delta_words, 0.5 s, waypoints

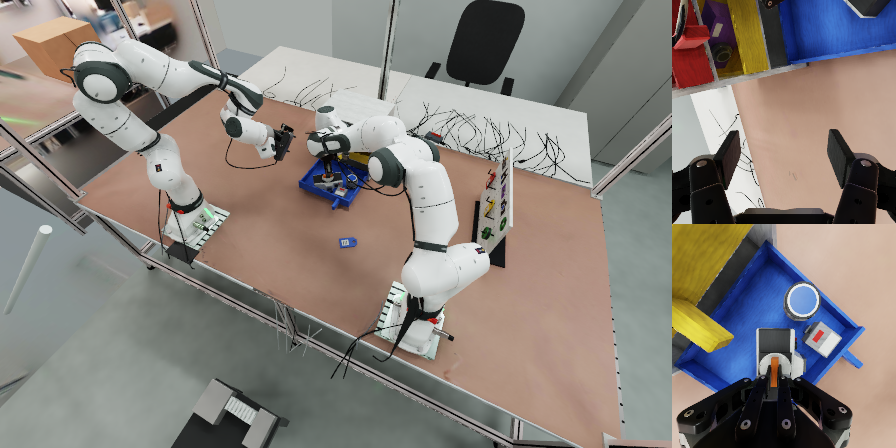R -39 982 1017, 0 100 0, 17 0 -99, 12. L -205 830 1061, 42 67 61, -46 74 -49, 69. Camera 1069, 0 81 59, 100 0 0

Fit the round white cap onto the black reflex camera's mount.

R right 2 up 1 away 1 tipaway 0 close 12 L away 1 tipaway 0 close 1
